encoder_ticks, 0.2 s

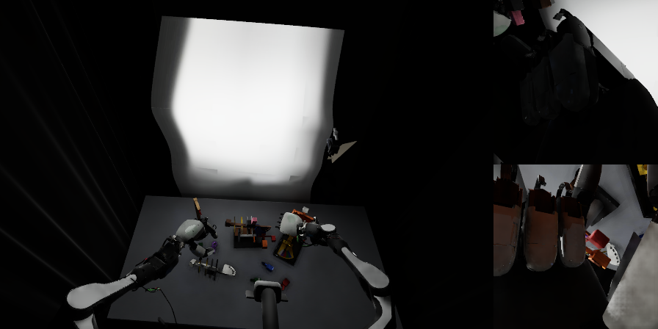R joints -34 -75 100 -79 39 -20, 561 -175 70, 3 1 -100, -47 -88 -2, 42, tips 30 108 75, 33 41 82, 25 75 10, 40 75 -2, 55 74 -17. L joints 47 -35 49 -8 -41 27, 413 167 217, -9 -96 -26, 97 -14 20, 38, tips 34 -105 70, 35 -42 73, 16 -73 11, 30 -72 -4, 44 -72 -18. Camera -44 45 1166, 68 1 -73, 5 -100 3
1662,1191,3190,1154,2486,1817,42,30,108,75,33,41,82,25,75,10,40,75,-2,55,74,-17,2578,1653,2602,1955,1580,2356,38,34,-105,70,35,-42,73,16,-73,11,30,-72,-4,44,-72,-18

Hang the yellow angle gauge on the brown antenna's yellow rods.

1646,1186,3169,1174,2465,1812,38,30,109,76,33,41,82,25,75,10,40,75,-2,55,74,-17,2578,1653,2602,1955,1580,2356,43,34,-105,70,35,-42,73,16,-73,11,30,-72,-4,44,-72,-18
